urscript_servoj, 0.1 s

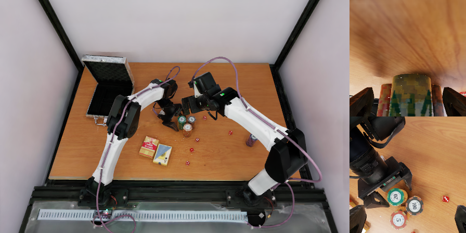R joints 35 90 78 -41 2 13, 348 -71 197, 51 31 -80, 39 -91 -11, 89. L joints -30 140 113 -65 38 -90, 345 -16 23, -33 -51 -79, 86 -50 -4, 70. Camera -178 1 952, 52 1 -85, 0 -100 -1
servoj([0.6157, 1.5743, 1.3641, -0.7164, 0.0378, 0.2219]) # right
rq_move(0) # right
servoj([-0.5201, 2.4484, 1.9709, -1.1369, 0.6568, -1.5703]) # left
rq_move(54) # left

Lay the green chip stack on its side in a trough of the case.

servoj([-0.5227, 2.4053, 1.9567, -1.1260, 0.6782, -1.5824]) # left
rq_move(55) # left
